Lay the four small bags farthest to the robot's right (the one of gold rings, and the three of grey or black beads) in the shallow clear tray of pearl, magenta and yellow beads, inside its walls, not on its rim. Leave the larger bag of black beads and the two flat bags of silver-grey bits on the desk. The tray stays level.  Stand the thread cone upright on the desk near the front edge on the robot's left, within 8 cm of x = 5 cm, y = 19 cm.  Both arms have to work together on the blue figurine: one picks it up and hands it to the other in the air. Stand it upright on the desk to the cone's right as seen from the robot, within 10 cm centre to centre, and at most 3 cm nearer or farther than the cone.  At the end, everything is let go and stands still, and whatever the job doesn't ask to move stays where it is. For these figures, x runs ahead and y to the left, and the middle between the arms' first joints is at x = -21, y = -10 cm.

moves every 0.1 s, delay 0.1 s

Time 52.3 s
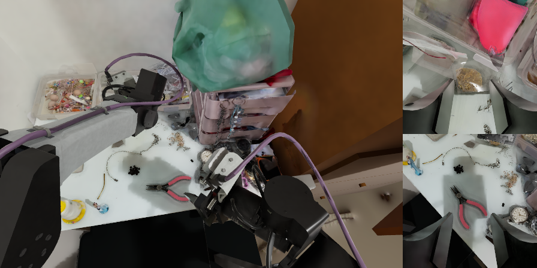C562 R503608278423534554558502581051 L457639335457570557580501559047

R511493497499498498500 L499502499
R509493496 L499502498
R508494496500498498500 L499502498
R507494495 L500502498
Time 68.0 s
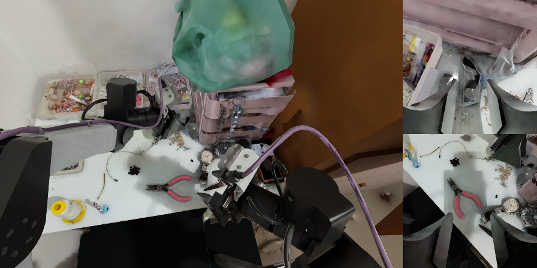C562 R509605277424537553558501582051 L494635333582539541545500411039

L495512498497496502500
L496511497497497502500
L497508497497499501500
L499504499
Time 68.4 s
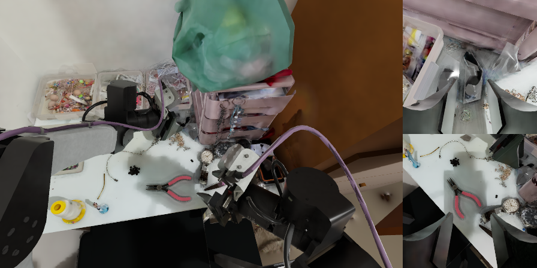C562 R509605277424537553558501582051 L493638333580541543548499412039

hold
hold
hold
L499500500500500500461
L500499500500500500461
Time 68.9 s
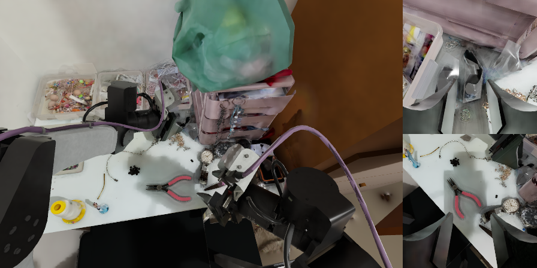C562 R509605277424537553558501582051 L492638333580541543548499412029

L500500500500500500481
L499500500500500500484
L500500500500500500484
L500500500500500500484
L500492500
L500485500
L500477500
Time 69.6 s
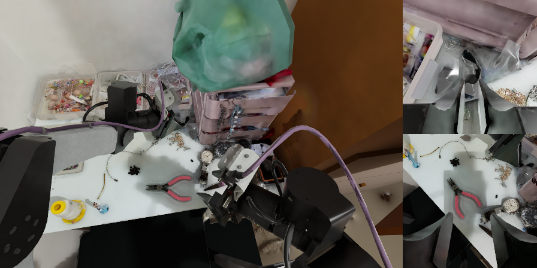C562 R509605277424537553558501582051 L492638333580542543548498412018

L500470500
L500470500
L500471502
L501472505504500499490
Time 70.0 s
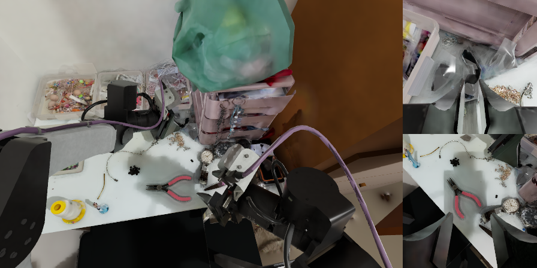C562 R509605277424537553558501582051 L492638331580544541548495412018

L501472507505500499490
L501471507505500499490
L501473507506500499490
L501480506505500499490
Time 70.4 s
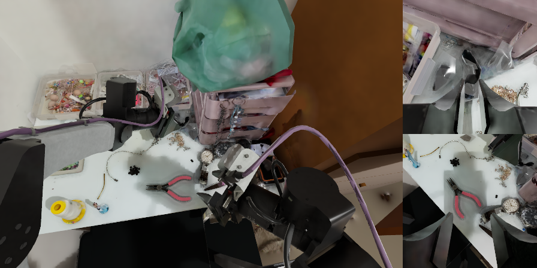C562 R509605277424537553558501582051 L492633332580543542548496412018

L501492503
hold
L500503500
L500503500
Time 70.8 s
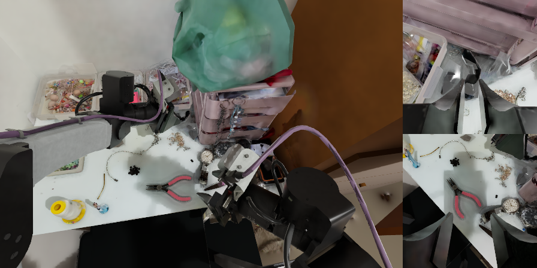C562 R509605277424537553558501582051 L492630333580542543548498412018

L500503500
L500503500
L500503500
L500503500
L500503500
L500503500
L500503500
L500503500
L500503500
L500503500
L500503499
L500503499
L500503499
L500503499
L487502494498496501490
L474500488497492502490
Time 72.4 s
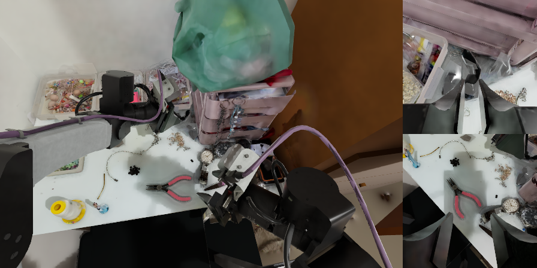C562 R509605277424537553558501582051 L492630333580541543548499412017

L463498482496490503490
L454486484498487503490
L464476492502490502490
L466477490501491502490
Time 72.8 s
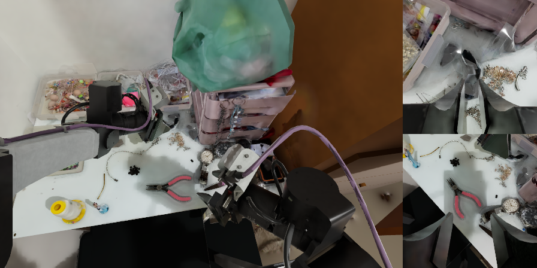C562 R509605277424537553558501582051 L482633328575546548556495417017

L465483485498491503490
L471490484497492502490
L466489483497491503490
L464488481497491503490
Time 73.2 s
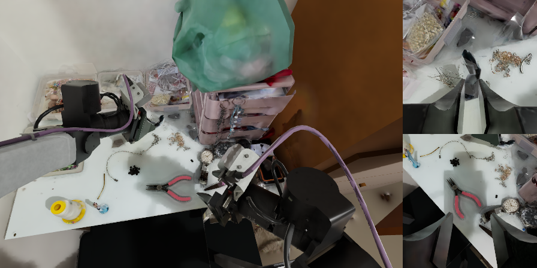C562 R509605277424537553558501582051 L473629326570546554563496422017

L470489482497493503490
L466488482497492503490
L464489480497492503490
L470493480496493503490
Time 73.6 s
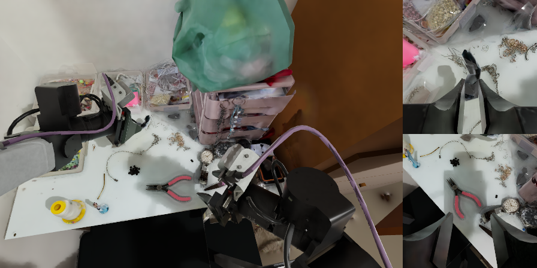C562 R509605277424537553558501582051 L463626323565548559569495428017

L467491479496492504490
L466491478496492504490
L471493479497494504490
L467493478497493504490
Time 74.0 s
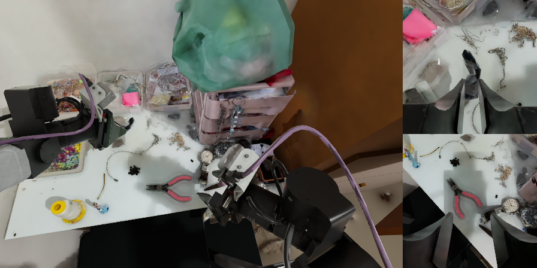C562 R509605277424537553558501582051 L453624319558551563576495435017

L466494476496493504490
L472496478496494503490
L468494478496493504490
L467496476495492504490
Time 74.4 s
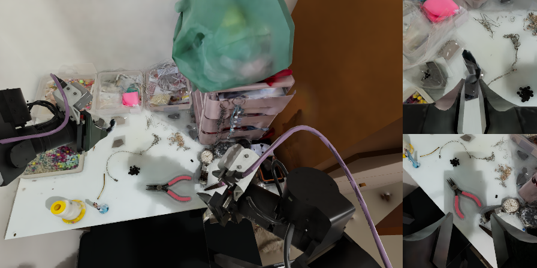C562 R509605277424537553558501582051 L443622316551553567581495442017

L473497478495493504490
L470498476495491504490
L468499475495491504490
L473500477495492503490
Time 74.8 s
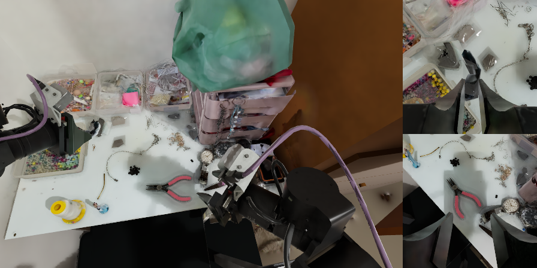C562 R509605277424537553558501582051 L433621312544556570586496450017

L469502477495490504490
L470505476494489504490
L476505478494490504490
L477509480494489504490
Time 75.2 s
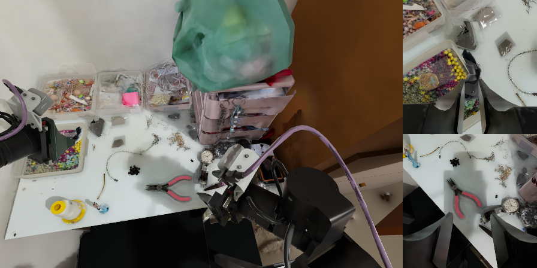C562 R509605277424537553558501582051 L423622308534560573592496460017

L483512482495489504490
L484514483495489504490
L487511489498491503490
L490506495500494503490
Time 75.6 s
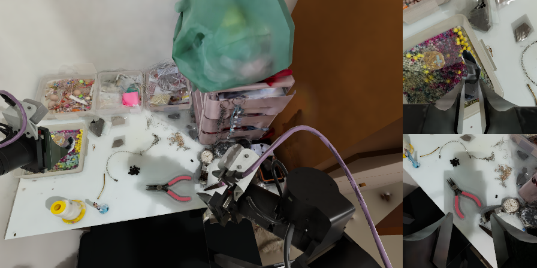C562 R509605277424537553558501582051 L418628304526565571595496469017

L493506497501497502490
L495507497501498502490
L496508496
L497510496
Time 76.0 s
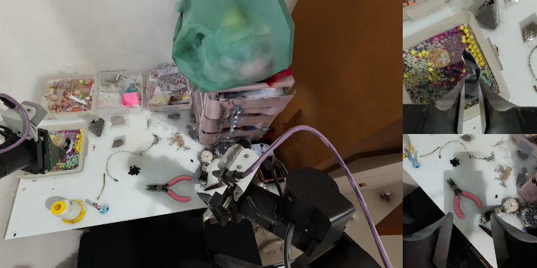C562 R509605277424537553558501582052 L416629304523565573596498471017

L497512496
L498514495
L498513494
L498509495498498500515
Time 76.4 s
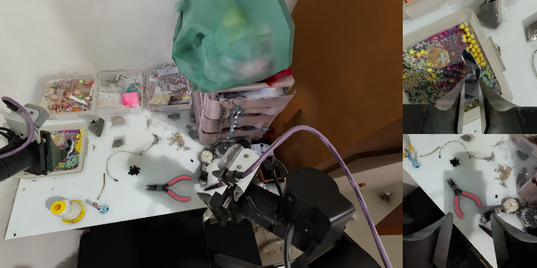C562 R509605277424537553558501582052 L416632304523564573596499471017

L498506496499498500515
L498505496499498500513
L498505495
L499506494
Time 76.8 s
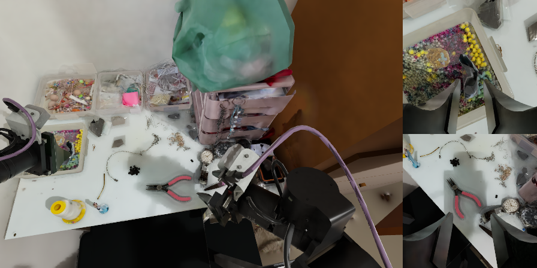C562 R509605277424537553558501582052 L416632304522564574596499472031

L499505494
L499503496
L499501498
hold
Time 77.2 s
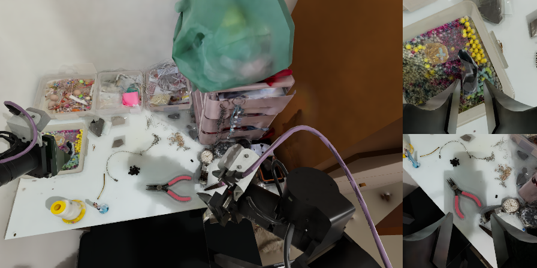C562 R509605277424537553558501582052 L416633303521565573596499473031

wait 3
L502483500500501500500
L504467501500502500500
L518465505503509497500
L531464513507515496500
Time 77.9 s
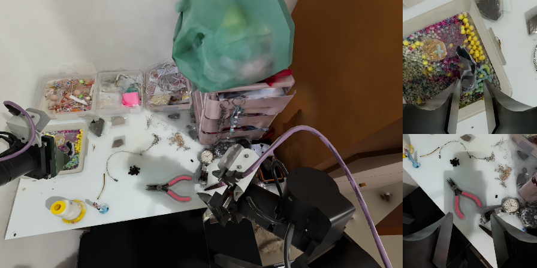C562 R509605277424537553558501582052 L416631302522566572596497473031

L533476510506516495500
L543484510506519494508
L547484513508521494508
L542485514508519495505
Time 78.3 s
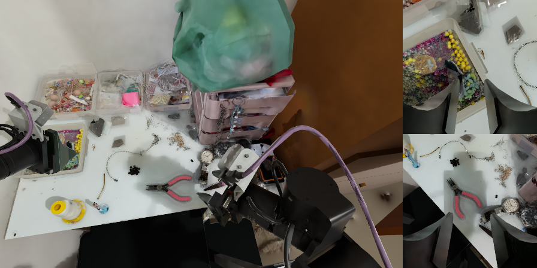C562 R509605277424537553558501582052 L423627304531563571593494464036

L545486516509519494506
L546488518509520494506
L541490516509517495500
L543490517509518494506
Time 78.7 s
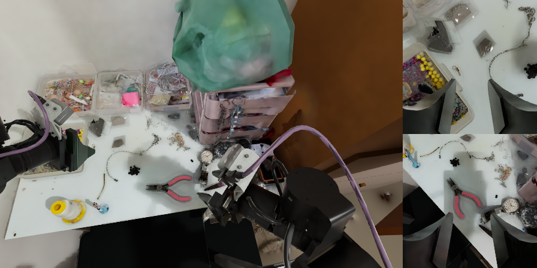C562 R509605277424537553558501582052 L435627306545558568586491450043

L545488518510518494505
L541490516509517494500
L544489517509517494505
L545487519510518493505
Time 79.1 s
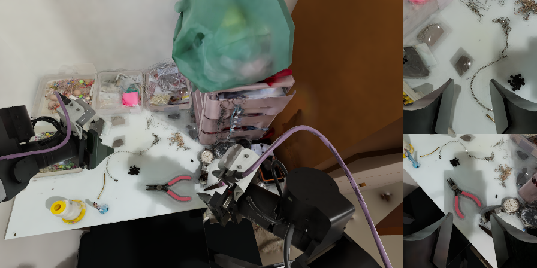C562 R509605277424537553558501582052 L446628309556554563578490439049

L540486518509516493500
L543486518510517492506
L546487518510517492506
L542487516509516493500
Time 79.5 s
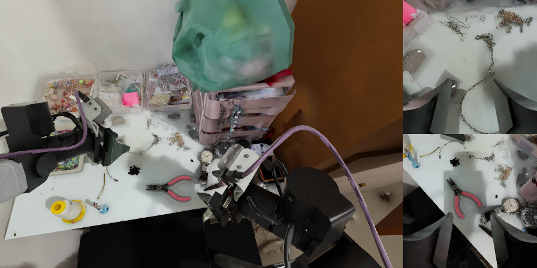C562 R509605277424537553558501582052 L456629313566548558569490429056

L545487516509517493500
L546487517510518492500
L541487515509517492500
L545489513508518492500
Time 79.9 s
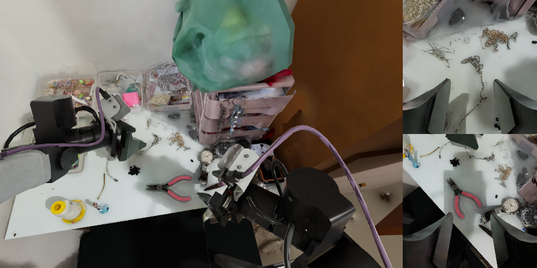C562 R509605277424537553558501582052 L469629317577541549557491419057

L547488513509520491500
L542488512509518492500
L542490509508518492500
L538489507507517492500
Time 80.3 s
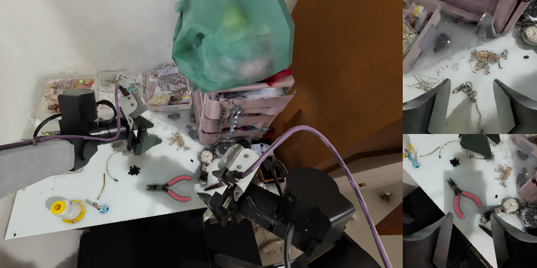C562 R509605277424537553558501582052 L478630320584535542547492412057

L537489509507517493500
L534490506507516493500
L529491503506514494500
L525492502506513494500
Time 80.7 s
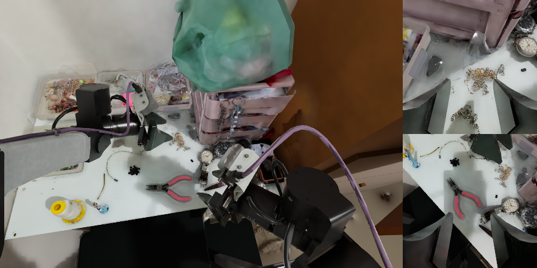C562 R509605277424537553558501582052 L486629323590529533537494407057

L523492502505512495500
L522491502505512495500
L521492501505511496500
L521493500505511496500
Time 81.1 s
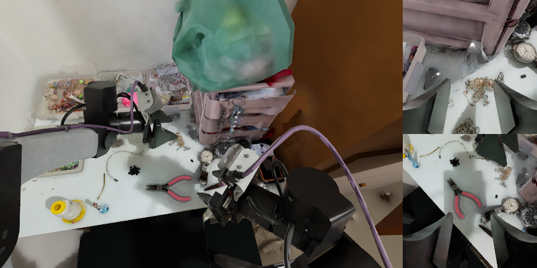C562 R509605277424537553558501582052 L490629324592526528531495405057

L520494500505511496500
L518494500505510497500
L515494499504509497500
L513494498504507498500
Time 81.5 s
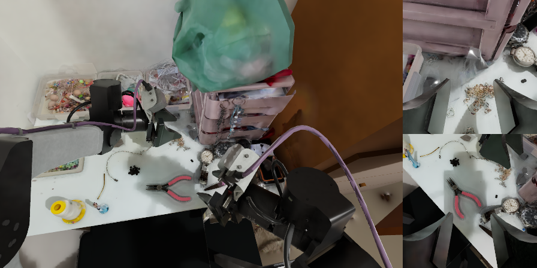C562 R509605277424537553558501582052 L493629325594524525527495404057

L512495497503507498500
L511496497503507498500
L511496497503506498500
L509497497502505498500
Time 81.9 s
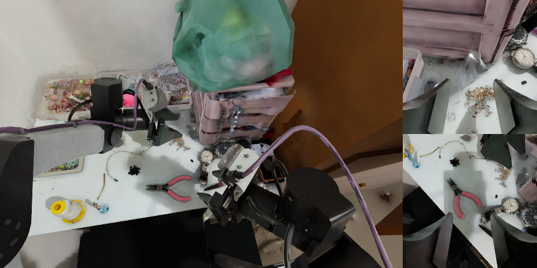C562 R509605277424537553558501582052 L494628325595523523524497403057

L506499497501504499500
L502499500
hold
hold
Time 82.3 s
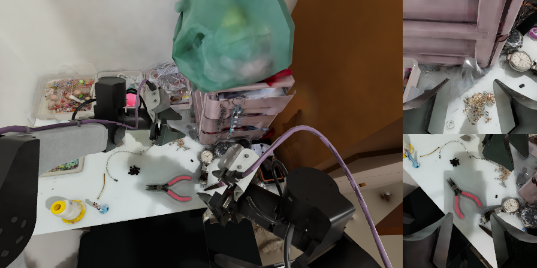C562 R509605277424537553558501582052 L496627325596521519520499402057

L499502499
L499502499
L499502499
hold
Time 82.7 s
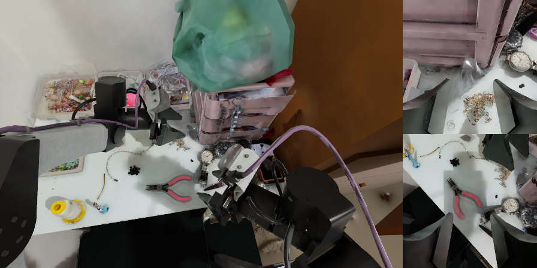C562 R509605277424537553558501582052 L496627324596521519520499402057

hold
hold
hold
hold
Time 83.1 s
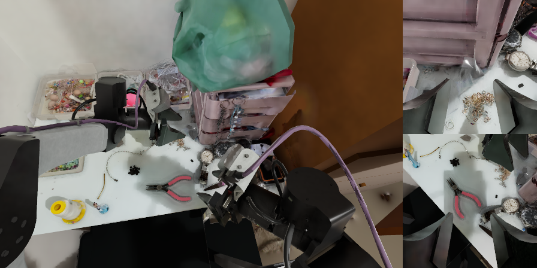C562 R509605277424537553558501582052 L496627324596521519519498402057

L513503503
L523504505
L526504506
L521507507
L513509510502496500500
L506507512503496500500
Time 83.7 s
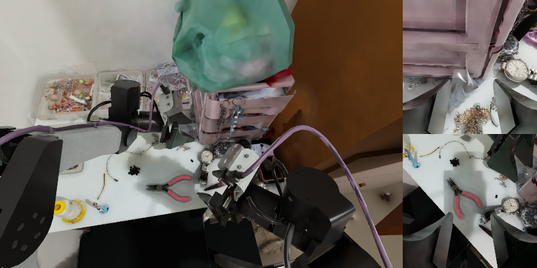C562 R509605277424537553558501582052 L504631323596522515516496401057

L503508511503496500500
L503505510504497500500
L503505509504497500500
L502506508503497500500
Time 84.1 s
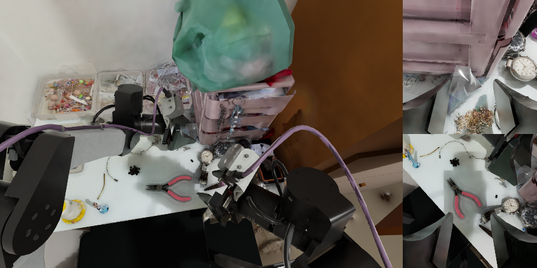C562 R509605277424537553558501582052 L504635324596522516518495402057

L502504508503497500500
L502504507503497500500
L502505507503497500500
L502505506503497500500
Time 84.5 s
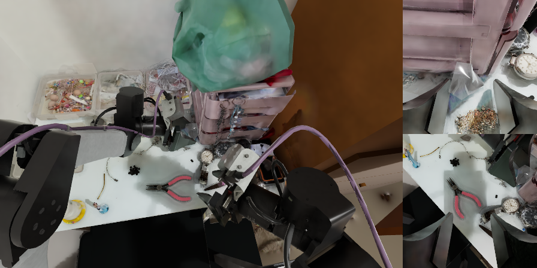C562 R509605277424537553558501582052 L504637324596522516518496402057

L502504506502497500500
L502502505502497500500
L502501505502498500500
L501501504502498501500
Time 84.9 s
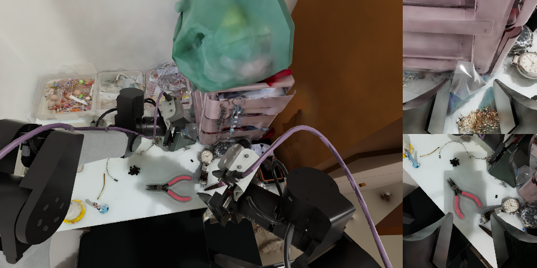C562 R509605277424537553558501582052 L504638325596521517518497402057

L502501504
L502501504
L501501504
L501501503
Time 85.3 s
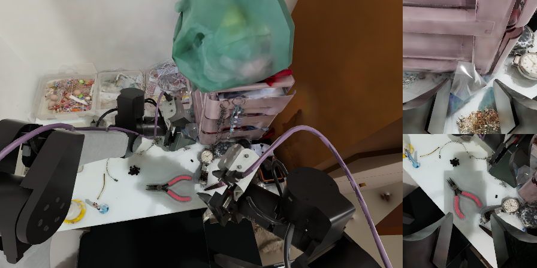C562 R509605277424537553558501582052 L505638325596521518519497402057

L500500503
hold
hold
hold
